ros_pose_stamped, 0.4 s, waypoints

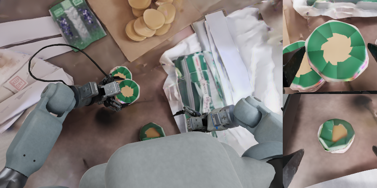R 151 -110 106, 0 77 -64, 100 1 0, 101. L 323 32 141, 7 -71 -70, -100 -9 -1, 90. Camera 94 25 1429, 16 -3 -99, -20 -98 0
right_pose: {position: {x: 0.1511, y: -0.1097, z: 0.1063}, orientation: {x: -0.639, y: -0.643, z: -0.298, w: 0.299}}
right_gripper: {position: 0.1014}
left_pose: {position: {x: 0.3231, y: 0.0318, z: 0.1412}, orientation: {x: 0.680, y: -0.625, z: 0.285, w: 0.258}}
left_gripper: {position: 0.0896}

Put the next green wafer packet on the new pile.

right_pose: {position: {x: 0.1511, y: -0.1098, z: 0.1063}, orientation: {x: -0.639, y: -0.643, z: -0.298, w: 0.299}}
left_pose: {position: {x: 0.1905, y: -0.0176, z: 0.0926}, orientation: {x: 0.678, y: -0.626, z: 0.284, w: 0.260}}
left_gripper: {position: 0.0817}
